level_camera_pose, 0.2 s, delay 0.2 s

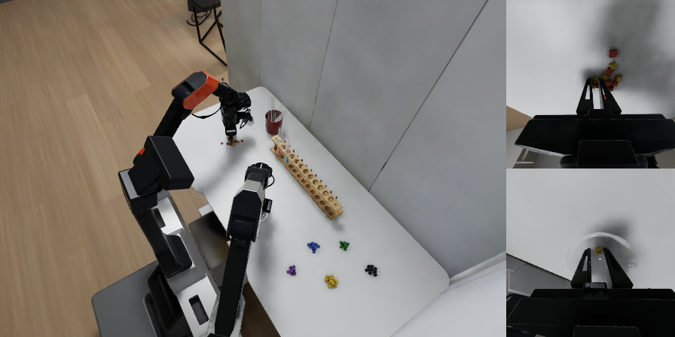R 9 1007 494, 0 100 0, 98 0 -22, 20. L -105 1012 884, 0 100 0, 14 0 -99, 12. Camera 1025, 0 82 57, 100 1 0
R502752374500600500598500478020 L474753471500600500514500401012

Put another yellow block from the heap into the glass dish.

R502752374500600501598500478002 L474753471500600500514500401001
